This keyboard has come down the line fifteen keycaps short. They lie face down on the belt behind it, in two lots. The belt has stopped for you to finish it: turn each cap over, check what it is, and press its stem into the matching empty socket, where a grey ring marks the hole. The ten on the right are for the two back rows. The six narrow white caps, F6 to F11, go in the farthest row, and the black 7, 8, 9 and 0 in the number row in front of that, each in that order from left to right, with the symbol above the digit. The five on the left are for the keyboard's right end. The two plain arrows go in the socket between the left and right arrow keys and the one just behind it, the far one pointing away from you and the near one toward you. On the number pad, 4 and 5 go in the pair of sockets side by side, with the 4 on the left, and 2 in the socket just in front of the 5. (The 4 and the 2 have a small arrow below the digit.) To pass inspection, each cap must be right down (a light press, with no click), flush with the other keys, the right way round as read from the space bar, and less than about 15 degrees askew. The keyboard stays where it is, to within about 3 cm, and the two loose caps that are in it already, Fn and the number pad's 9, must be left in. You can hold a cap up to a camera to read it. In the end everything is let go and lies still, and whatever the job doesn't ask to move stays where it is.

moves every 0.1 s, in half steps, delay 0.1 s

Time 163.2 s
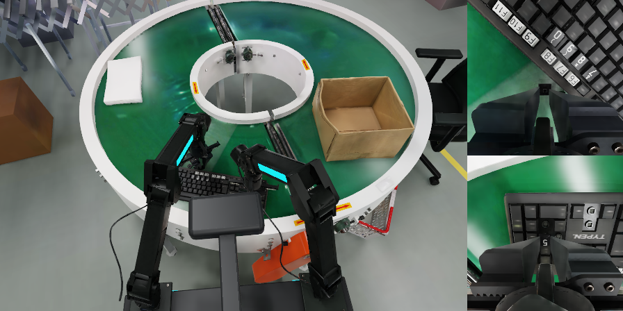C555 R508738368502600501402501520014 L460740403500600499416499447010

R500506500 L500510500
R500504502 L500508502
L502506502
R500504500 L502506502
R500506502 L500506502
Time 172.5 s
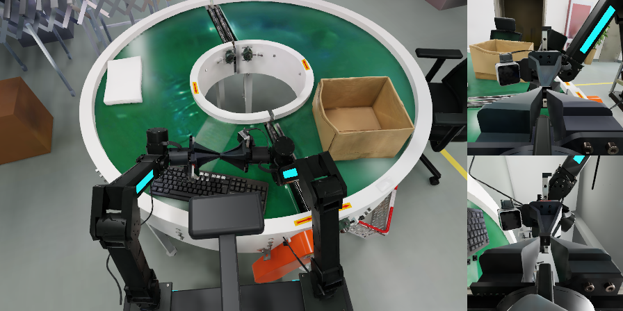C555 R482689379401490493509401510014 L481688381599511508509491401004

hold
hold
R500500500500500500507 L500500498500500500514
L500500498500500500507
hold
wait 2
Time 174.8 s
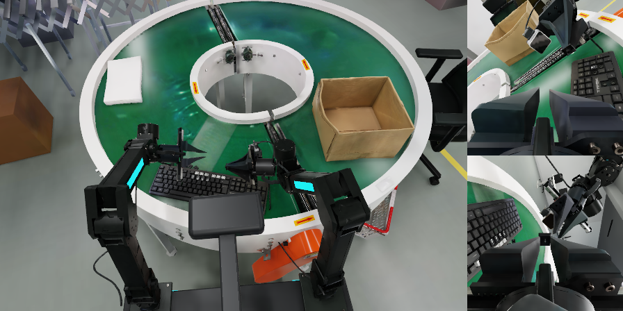C555 R487700375402517513486404526014 L468698388586545524493557418010

R510564481489514441500 L465560531558542573500
R512566481490512435500 L467558527552550573500
R514564481492508431500 L468558523544558572500
R516564481492504429500 L468556523538564572500
R518560481494498429500 L468556521532570567500
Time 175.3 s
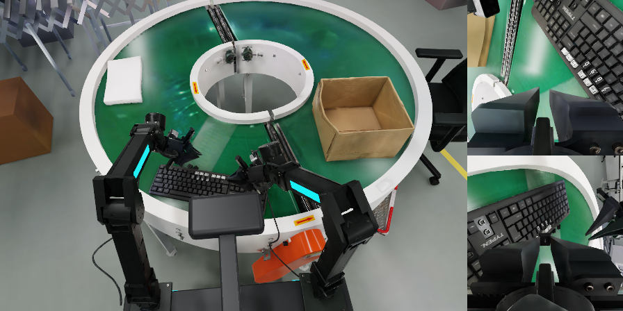C555 R488714371423561519447423536014 L461710395562575522436565459010

R518560481492494429500 L468554519526574565500
R520560482492488429500 L469554515519580562500
R520556484492486429500 L471552513513582559500
R521554486492482431500 L473554510505586557500
R521550488492480435500 L473554510499588554500
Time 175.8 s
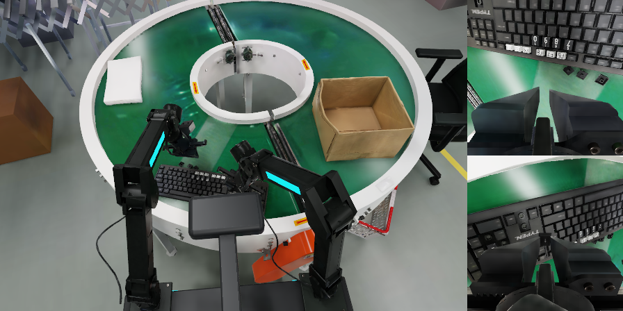C555 R489726368465593511413463532014 L456721401532594510406530520010

R521542490491482443500 L476552504494588548500
R519536490492484451500 L476550498488586543500
R517530493495490467500 L481544492487566533500
R514528495498494482500 L485540489486548525500
R512516499499498492500 L489522491491526513500
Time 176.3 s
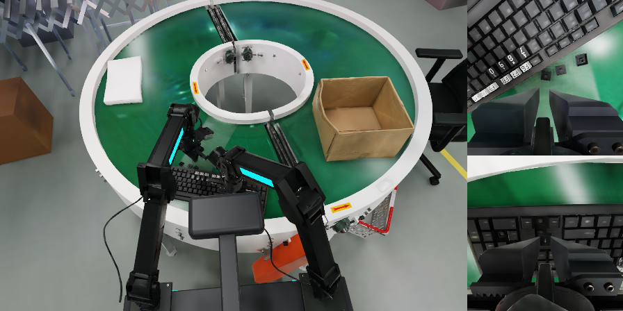C555 R491735367498600504402497521014 L453731404503600496430505571010

R508508501 L489512489493512507500
R506504499 L493504493496504504500
R508504499 L492502495
R508504499 L492502495
R508502499 L494506495
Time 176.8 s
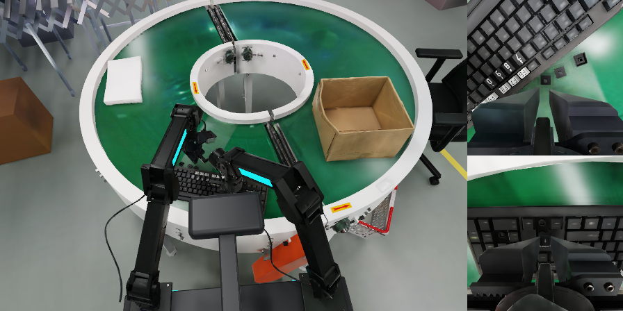C555 R491736367499600505402498521014 L453733403500600494436505576010

R506502499 L496502498
R506502499 L496504496
L498504498
hold
hold
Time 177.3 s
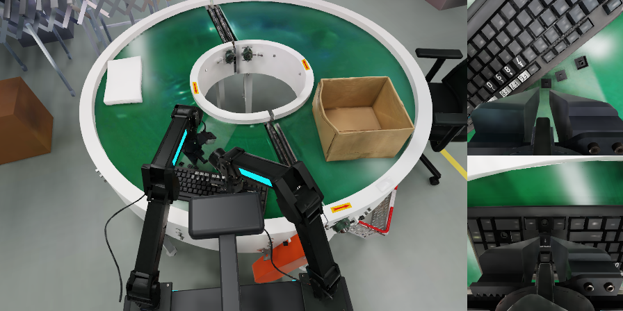C555 R492737367500600504402499521014 L452733403499600493436505577010

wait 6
R498504500
R498508500
R498510500
R498508500
R496504502
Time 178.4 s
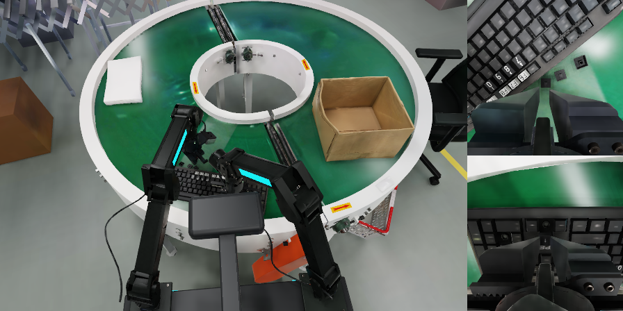C555 R493738366501600504402500521014 L452733403499600493436505577010

R496502502
R498502502
R496504502
R498504502
R498504502
R498504502
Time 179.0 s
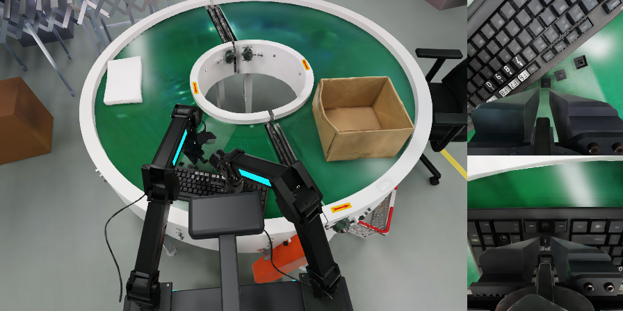C555 R492739367501600504402500521014 L452733403499600493436505577010

R498508502
R498506500
hold
hold
hold
R498502500500500500514
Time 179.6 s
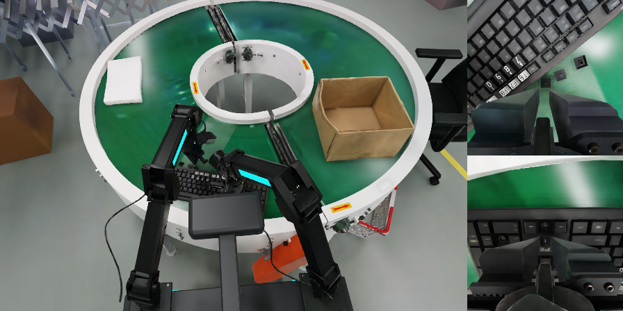C555 R492739367501600504402500521014 L452733403499600493436505577010

R498502500500500500505
hold
hold
hold
hold
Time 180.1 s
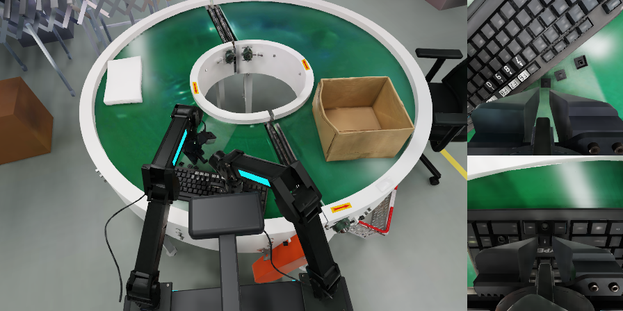C555 R492740367501600504402500521019 L452733403499600493436505577010

hold
R500496502 L500512500
R500492502 L500522500
R500488502 L500526502
R500488500 L501520508
R500474500501502508500 L501516508
R500462500502504518500 L501514506
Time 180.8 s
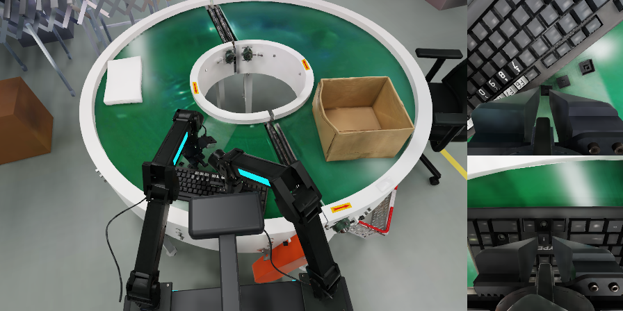C555 R492738367500600504402500521019 L452739402498600491436506577010

R495440506508508547500 L502508504
R491428511510512569500 L501502506
R486412523514510588505 L499498506
R483404529518506596505 L500500504
R483396533521498598500
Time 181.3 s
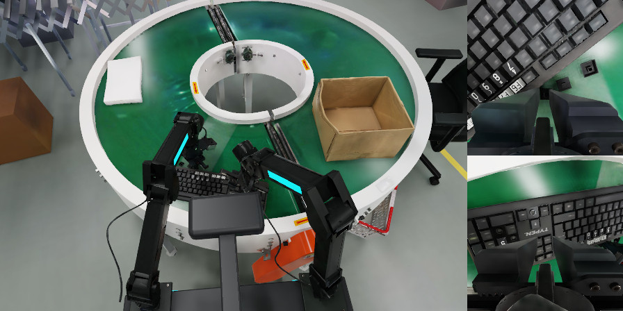C555 R493724368458590512414457528022 L452742402498600492436505577010

R481390534523494600500
R483384537525488599500
R487380537530484597500
R491386533531482585500
R496396528530480573500
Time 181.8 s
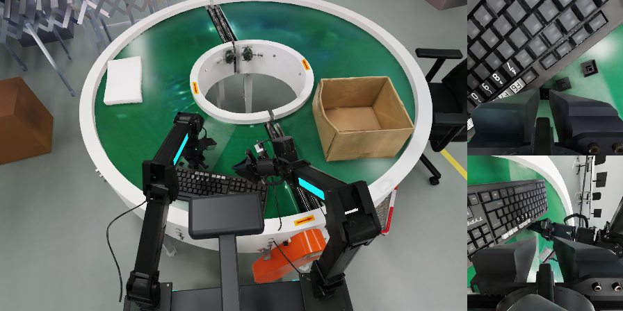C555 R491703377409536520467407516023 L452742402498600492436505577010

R498416518523482552500
R501430510521484540500
R500456500514490523500
R501474494509494511500
R501486492506496503500
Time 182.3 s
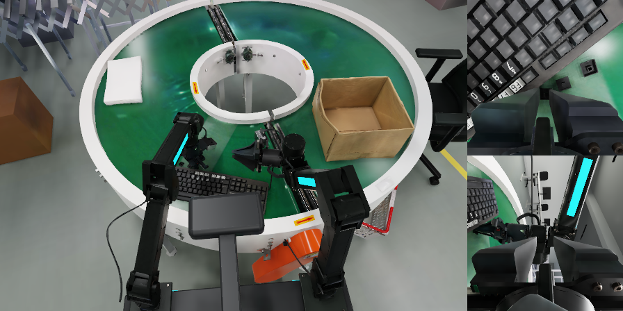C555 R491690382401501516499400502023 L452742403498600492436505577010

R501494492
R501494494
R501494494504496500500
R501494494
R502494496
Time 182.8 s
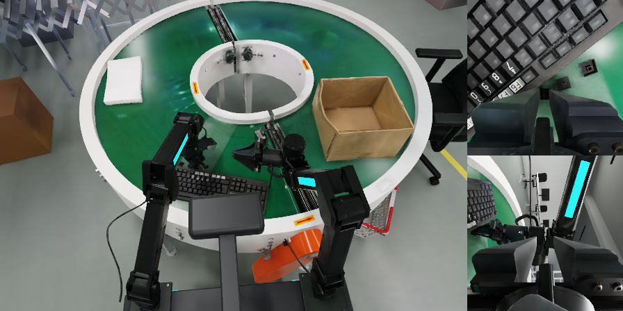C555 R491689381401501514500400502023 L452742403498600492436505577010

R502496500
hold
hold
hold
L500502500500498500490
L500502500500498500490
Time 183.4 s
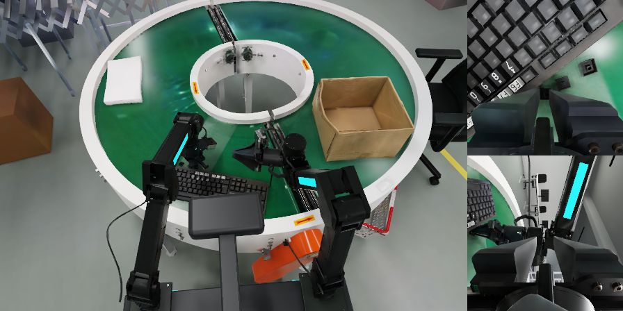C555 R491689381401500514500400501023 L452742403499600493436505577007

hold
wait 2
L502494502
L502486504
L502474504
L500466500
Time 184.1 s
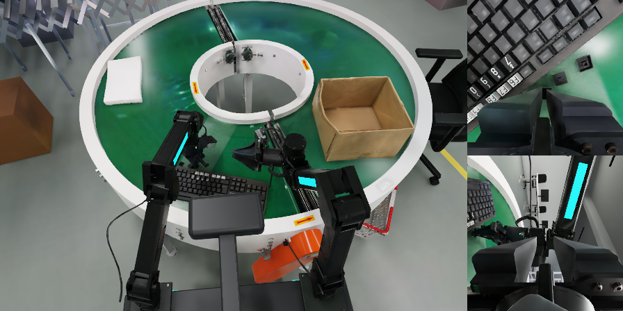C555 R491688381401500514500400501023 L452740404499600494436504577003

L503452492507494485498
L505440488517486469498
L513410493535478447498
L519394492546474432498
L526388476547476422498
